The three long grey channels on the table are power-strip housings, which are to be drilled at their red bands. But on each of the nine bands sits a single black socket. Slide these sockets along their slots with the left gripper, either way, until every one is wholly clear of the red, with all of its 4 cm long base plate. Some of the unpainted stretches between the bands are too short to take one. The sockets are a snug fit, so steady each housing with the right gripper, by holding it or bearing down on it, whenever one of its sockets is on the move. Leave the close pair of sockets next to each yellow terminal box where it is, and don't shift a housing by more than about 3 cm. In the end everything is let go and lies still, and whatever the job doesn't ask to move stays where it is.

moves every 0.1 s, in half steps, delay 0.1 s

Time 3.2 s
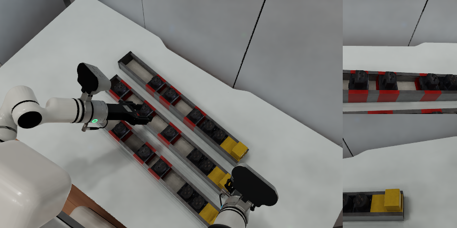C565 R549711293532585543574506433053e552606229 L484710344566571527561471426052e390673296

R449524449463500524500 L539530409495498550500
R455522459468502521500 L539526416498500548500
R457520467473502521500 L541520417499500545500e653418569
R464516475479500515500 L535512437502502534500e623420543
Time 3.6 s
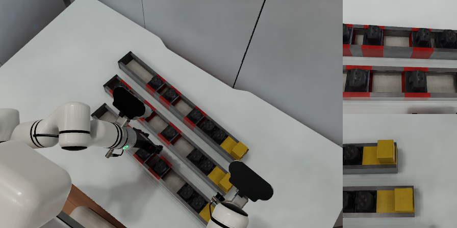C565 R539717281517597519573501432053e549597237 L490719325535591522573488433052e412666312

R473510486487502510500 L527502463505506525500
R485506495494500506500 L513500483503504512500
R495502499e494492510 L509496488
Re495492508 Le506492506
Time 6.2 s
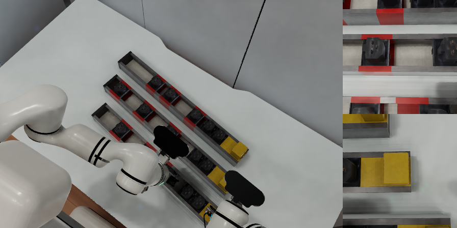C565 R536733275510599509573499432032e548607243 L501734308519596523574501433031e440644314

R496500500 L518496483
R496500500 L511498487
R496500500 L503476493499502498513
R496500500 L496454500499502498513e504462535
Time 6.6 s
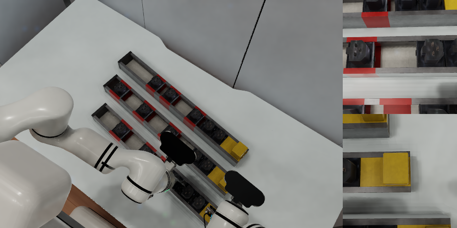C565 R536733275510599509573499432032e548607243 L504733305519595522573501432033e444639313

L488452514499500498509e501456544
L484458528
L456474552502500499508
L428488571501498502508
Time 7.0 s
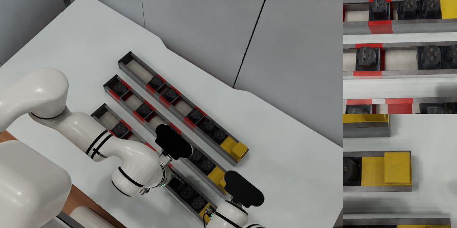C565 R536733275509599509573500432032e548607243 L502725307521595521572499431045e443633321

L412500590501496502505
L413504592
L429506573
L450506553
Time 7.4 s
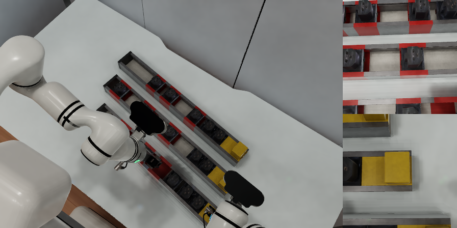C565 R536733275509599509573500432032e548607243 L486724322521595522572500431051e430632335

L477504523
L489502509
hold
hold
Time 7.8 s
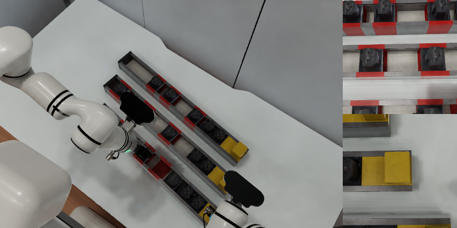C565 R535733275509599509573500432032e548607243 L482725326521595522573500432051e424632340

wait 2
L498520501
L497538499
L497546495
L498542492
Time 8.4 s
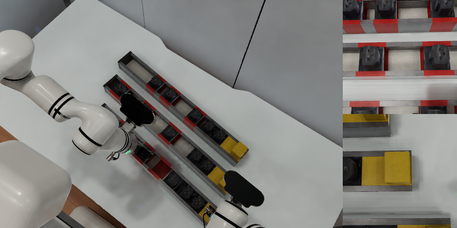C565 R535733275509599509573500432032e548607243 L481729327521595522573500432051e424634339

L493524500498500501479
L489510504498500501479
L460502538500500500486
L427502569
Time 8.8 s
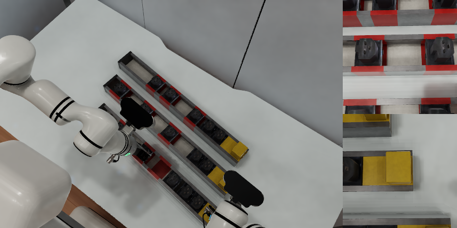C565 R535733275509599510573500432032e548607243 L480733327521595521572499431032e421637339

R505500497 L433502568e428502531
R508500498 L461502544502496503500e458508511
R508500498 L484502516
R507500496 L487502513
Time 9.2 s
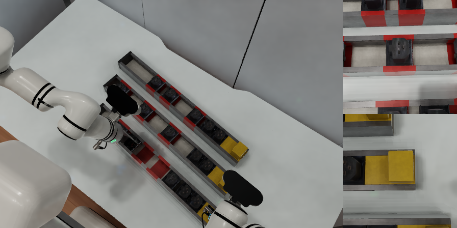C565 R534733276508599510573501432032e548607243 L471733335521596521572499431031e411636344

R505500497 L498478501501498502513
R505500497 L508456493501498502514
R506500499 L507452500503500501509
R504500500 L495460508
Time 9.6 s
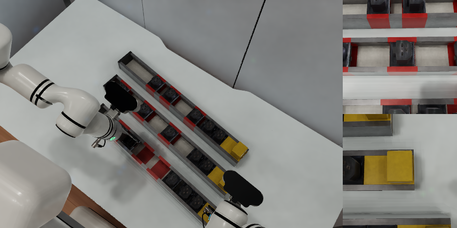C565 R535733275509599510573500432032e548607243 L471728335520596521573500432043e411634345

R504500500 L465476535
R504500500 L447488555
R504500500 L446500551e429500514
R504500500 L464506533e449508505
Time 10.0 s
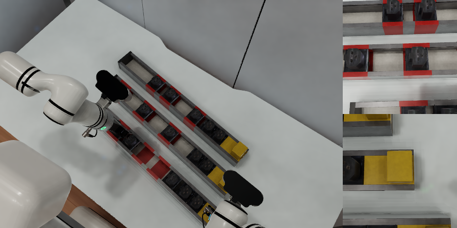C565 R535733275509599510573500432032e548607243 L465724342520595522573500431043e404630348

R504500500 L481506511
R504500500 L493502504
R504500500
R504500500
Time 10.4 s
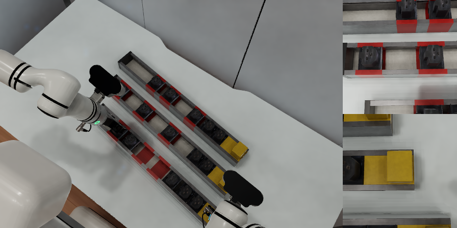C565 R535733275509599510573500432032e548607243 L461725344520596522573501432043e399631349

R504500500
R504500500
R504500500
R504500500
R504500500 L497500499
R504500500 L495500499
R504500500 L495518499
R504500500 L496538500
R504500500 L498546497
L501542495
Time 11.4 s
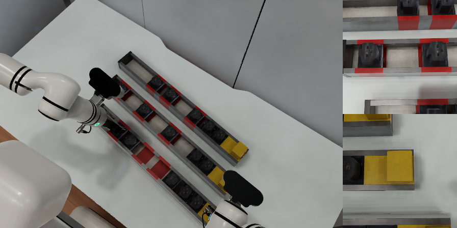C565 R535733275509599510573500432032e548607243 L460729345520595522573501432043e398633348

R504500500 L496524500497500499486
R504500500 L490510506497500499486
L456502540498498501491
R504500500 L426500567
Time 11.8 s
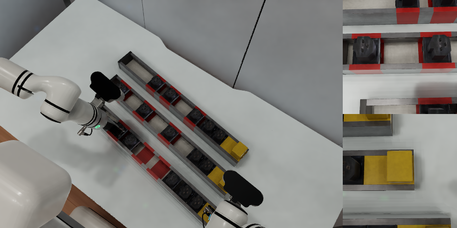C565 R535733275509599510573500432032e548607243 L460733345521596520572498431032e396636347

R504500500 L430500565504494502500e428490501
R503500498 L456500540504494502500e457504495
R503500498 L479504515
R503500498 L484502512
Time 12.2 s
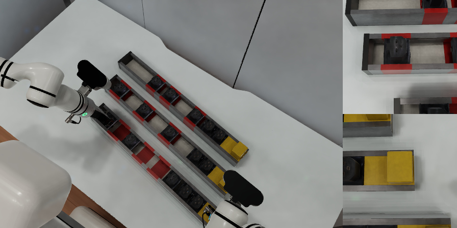C565 R535733276509599510573500432032e548607243 L451733353521595521573498432031e386633348

L491480505501500502513
L497458502501500502513
R502500499500500500507 L505452513503500501509
L510456524503500498500
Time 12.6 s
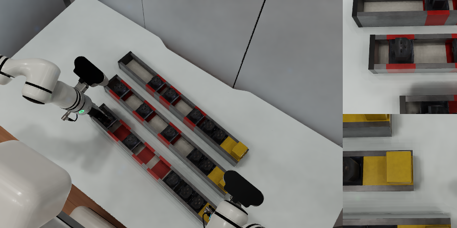C565 R535733275509599510573500432032e548607243 L450729354521596521573499432043e384631348

R500478500500500500518 L520470558511500491508
R498456501500500500518 L531480586517500485508e483508494
R501444518504500500513 L533490602519500484505e482522490
R502442531506500499500 L531500598517498485500
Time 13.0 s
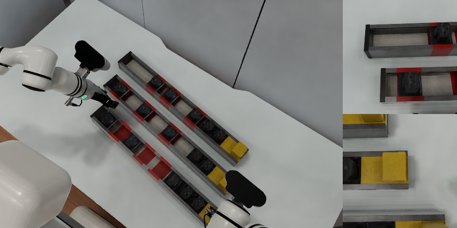C565 R536728274510599508573499431047e548603243 L455723367528592529572500431050e383629349

R511460566512498493500 L527504572512498488500
R518478596516498488500 L522504548508500490500
R518494608519496484500 L512502521
R514500608518496487500 L503502505
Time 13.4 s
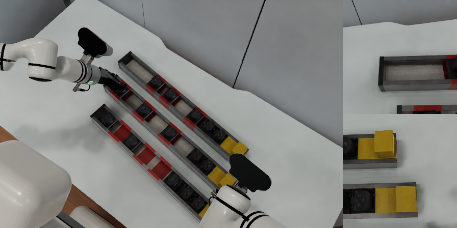C565 R541722287517597516572499430049e547599246 L460723381534587537573500431051e382631348

R505504583514496492500
R500504563510498494500
R493506532505496497500
R487502517
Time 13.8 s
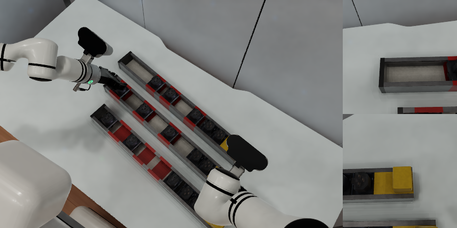C565 R545722301525594524572499431049e544604251 L460723381535586537573500431051e382632348

R488500507
R487500505
R487500505
R488500507
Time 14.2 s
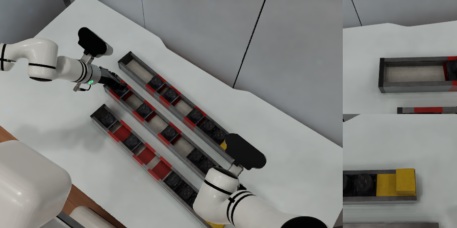C565 R544722302525594524573499431049e544604252 L460723381535586537573500431051e382632348

R491500505
R495500503
hold
hold
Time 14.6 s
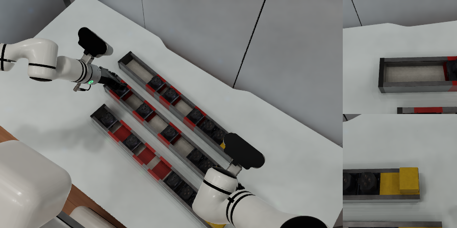C565 R543722302524594525573500432049e544605252 L460723381535586537573500431051e382632348

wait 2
R498524501 L500512500
R498550501 L497524499
R497558495 L496536498
R496552493 L498540497
R498530497498502501470 L501536497
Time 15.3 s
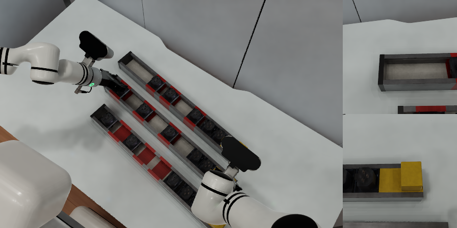C565 R543730303524594526573500432049e544611253 L460728381535586537573500431051e382635347

R500512496498502501470 L501530497
R501502497498500501480 L501518497498500501479
R500500500500500500488 L500510496498500501479
R499500498500500500488 L512502488500500500486
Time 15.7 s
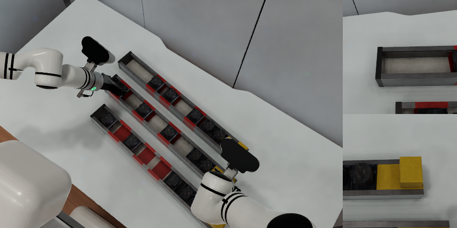C565 R543733303524594525573500431032e543614254 L460733381534587536573500432038e384638345

R499500498500500500488 L523500479
R502500499 L551498453
L578498428e552544478
L570498437498506497500e542540480
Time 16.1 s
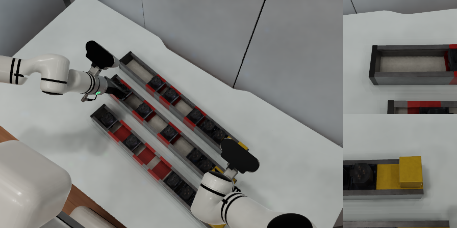C565 R543733302524594525573500431032e543614254 L464733377532587538574502433031e387641344

L544498457498504497500
L519498482
L513498487
L505476497499502498514
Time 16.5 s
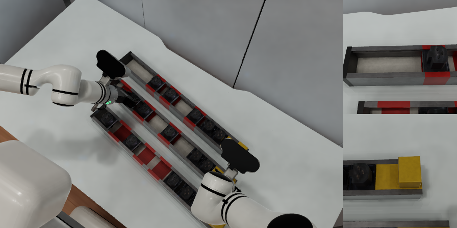C565 R543733302524594524573499431032e543614254 L470733371533587537573501432031e392645342

L496454505499502498514
L501446506500502500509
L504456502
L535474472502500499505e529508494
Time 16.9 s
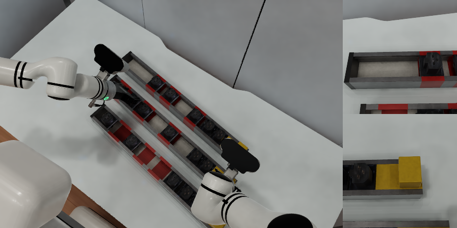C565 R543733302524594524573500431032e543614254 L470726370534587536573500431044e391642344

L555488451502500499505e553528483
L553500445
L540502465
L516502488
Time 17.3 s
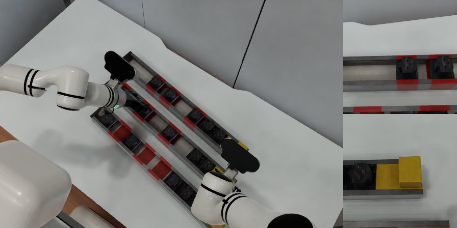C565 R543733302524594525573500431032e543614254 L479724363535587536573500431048e398645342

L506500494
hold
hold
L499518503
L498538504
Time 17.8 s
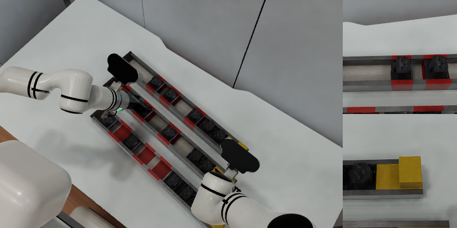C565 R543733302524594525573500431032e543614254 L480725362535587536573500431048e400646341

L497544499
L498540497
L507524491500500500482
L512510486500500500482
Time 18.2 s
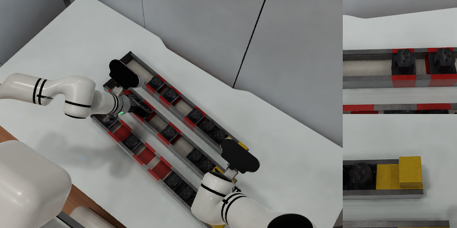C565 R543733302524594525573500431032e543614254 L480732362534587537573500431045e401649339

L527502472500500500488
L542500461
L554498447
L558496445e547518470
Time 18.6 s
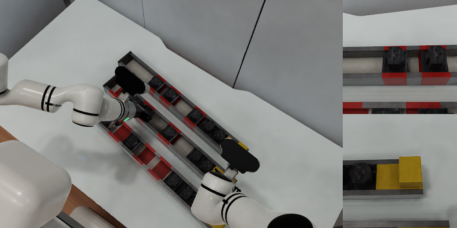C565 R543733302524594525573500431032e543614254 L484733358533587538574502433031e406650336

L544496457e534514475
L533498466
L519498482
L513498487
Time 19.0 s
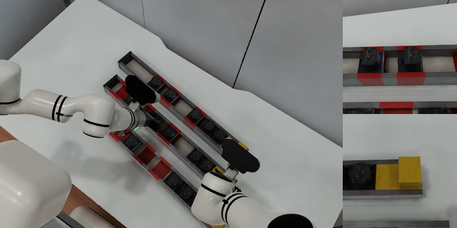C565 R543733302524594525573500431032e543614254 L490733352533587537573501432031e411652333

L504476495499502498513
L498454501499502498513
L504448502500500500509
L507458500
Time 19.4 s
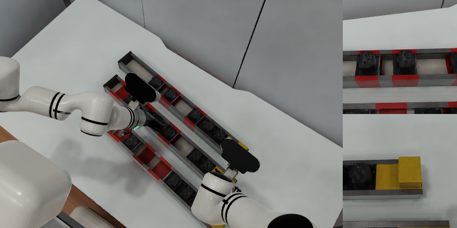C565 R543733302524594525573500431032e543614254 L491728351534587536573500431043e412651334

L535474470
L555488451
L554498449
L538502466
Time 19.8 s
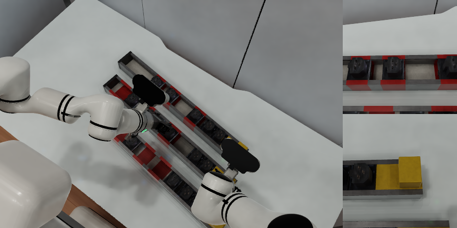C565 R543733302524594525573500431032e543614254 L497724346533587537573501432044e419649332

L517502485
L509498492
L503498501
L503498501
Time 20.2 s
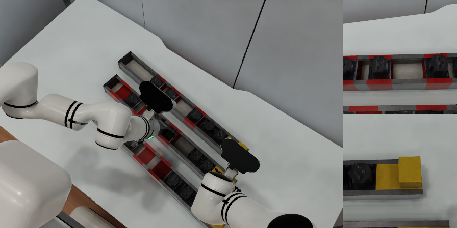C565 R543733302524594525573500431032e543614254 L500725343533587536573501432044e423649329

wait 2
L502516499
L502536499501500497500
L498546497
L496544498
L503526493498500501486e511494498
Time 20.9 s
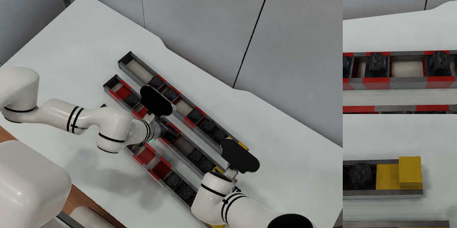C565 R543733302524594525573500431032e543614254 L501731343535586537573500432044e422651328

L508510486498500501486e519486500
L530496475502502499490
L545496462
L556496446
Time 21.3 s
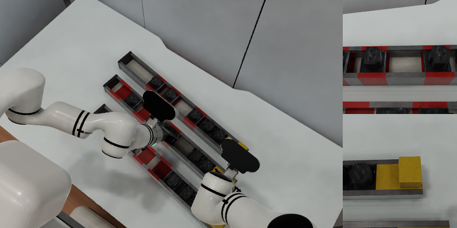C565 R543733302524594525573500431032e543614254 L503733341533587538574501433031e426650326

L558496442
L546498452e545476473
L531498463e532474488
L519496482
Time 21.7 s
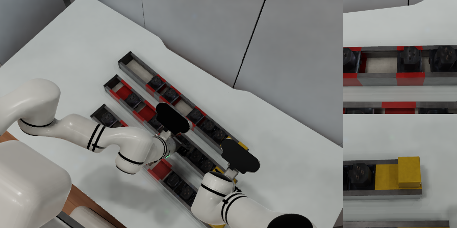C565 R543733302524594524572499431032e543614254 L511733333534586538574501432030e435647319

L511496491
L504474495499502498514
L497452502499502498514
R498500501501500502507 L501450518501500497509e499464538
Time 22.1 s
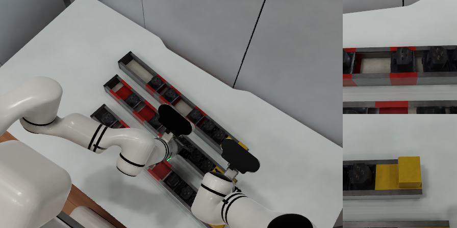C565 R543733302524594524572500431032e543613254 L512730331535586536573500431039e436645320

L502460531503498498500e502462531
R502478499500500500518 L520468558511500491505
R503456498499500498518 L530478582514502485505
R514444508502500496513 L533490599516500484500
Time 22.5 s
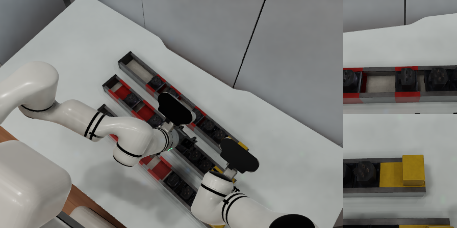C565 R541730302522594525573501432041e544612253 L515723338539583540572499431046e436640325

R521444515504502495500 L532498604517498485500
R534462545508502490500 L525502576512500488500
R546480573514502485500 L514504547508502493500
R547496586515502482500 L506504522
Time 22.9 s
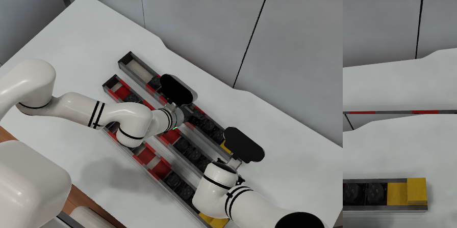C565 R545721310526592530573501432049e543606254 L521722356547575547572499431048e434641327

R542504587513500483500 L500504507
R530506566512500488500 L499504498
R519508544509500492500
R510510517
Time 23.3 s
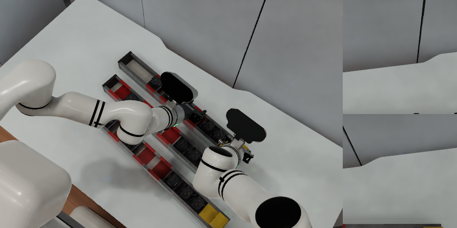C565 R553721326535585539573501432049e540611259 L522722357548574548572499431048e434641327

R505506501
R504504495
R506502494
R506502494
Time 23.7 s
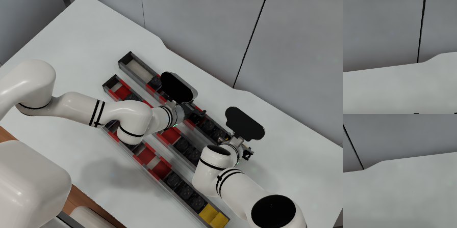C565 R553722327536585540573501432049e539613260 L522722358547574548572499430048e434641327

R506502494
R506502494
R505500497
hold
hold
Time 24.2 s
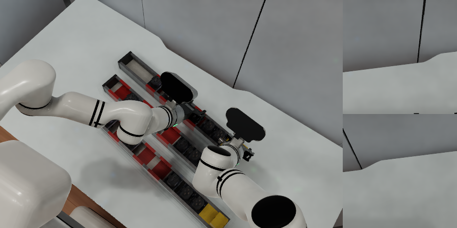C565 R554722327536585539573501432049e539614260 L522722358547574548572499430048e434641327

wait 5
R500526500 L500512500
R502550499499500498500 L499524498
R492562495 L499534498
R487554498 L501540497
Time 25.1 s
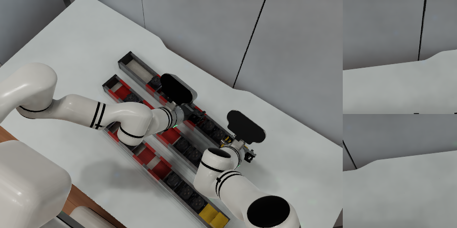C565 R556727327538584539573499431049e538618260 L521725358547574548572499430048e434643325

R490532499499500503470 L501536497
R491514496499500503470 L501530495
R493504500500500500480 L501516497499500498482
R495504499500500500488 L501506497501500497482
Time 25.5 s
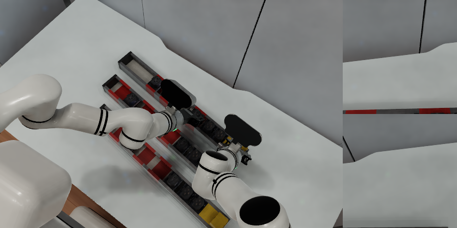C565 R555732327537584539573500431031e537622261 L521732358547574548572499431045e435645321

R495504499498498501488 L491502508502500499488
R495504499498498501488 L480502517e488490523
R495504499 L449498551e460488554
R496504498 L424496580
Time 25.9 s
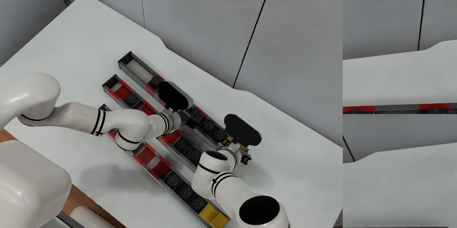C565 R554732327537584539573499431032e537622261 L520733358549573546570498429031e433645324

R498504497 L432498578503492501500
R500504496 L455498557504492502500
R501504495 L480498526
R501502495 L486498520
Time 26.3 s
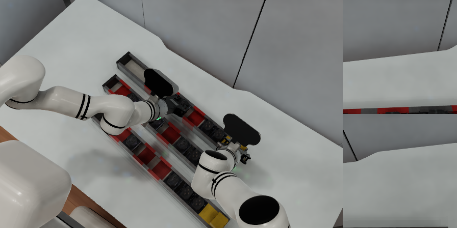C565 R554732327537584539573500432032e537622261 L511733366549573547571498430031e425644332

R501502495 L498476508501498502514
R501504495 L509454499501498502514
R501504495 L505446509502498499509
R501502495 L493452516
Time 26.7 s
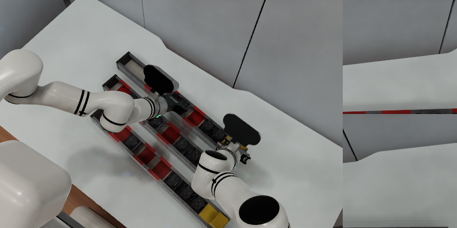C565 R554732327537584539573500432032e537622261 L511728366548574547572498430043e424642335

R501502495 L455470553503498501507
R501504495 L428484574503496501507
R501504495 L408498592501494502505e411502539
R501502495 L410502591e410506528
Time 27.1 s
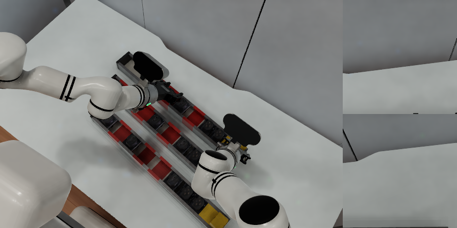C565 R554732327537584539573500432032e537622261 L502723375548574548572499430050e416638341

R501502495 L424506571
R501502495 L445506549
R501504495 L478500522
R501504495 L490500511
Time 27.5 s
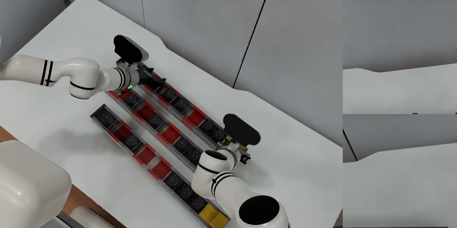C565 R554732327537584539573500432032e537622261 L490724387547574549573499431051e404638345

R501502495 L499498503
R501502495 L498498504
R501504495 L498498504
R501504495 L498498504
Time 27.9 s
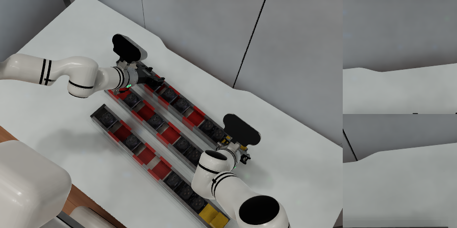C565 R554732327537584539573500432032e537622261 L489724387547574549573499431051e403638345

R501502495
R501502495
R501504495
R500504496
R500502496 L495500499501498502500
R501502495 L490500499
R501502495 L495518499
